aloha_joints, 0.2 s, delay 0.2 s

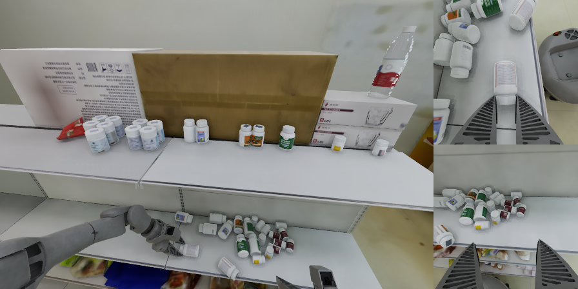R joints -100 0 6 -135 2 -44 5, 351 -258 130, 67 1 -74, -1 -100 -2, 119. L joints 16 44 65 -63 7 -8 -44, 517 190 29, 16 -40 -90, -96 14 -23, 38. Base. Camera 59 24 855, 86 0 -50, 0 -100 0
[0.288, 0.775, 1.133, -1.103, 0.128, -0.131, -0.770, 0.32, -1.739, -0.006, 0.099, -2.364, 0.041, -0.765, 0.085, 0.99, 0.000, 0.000, 0.000]

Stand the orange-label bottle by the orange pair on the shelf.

[0.339, 0.948, 1.083, -1.476, 0.127, 0.034, -0.802, 0.00, -1.739, -0.006, 0.099, -2.364, 0.041, -0.765, 0.085, 0.99, 0.000, 0.000, 0.000]
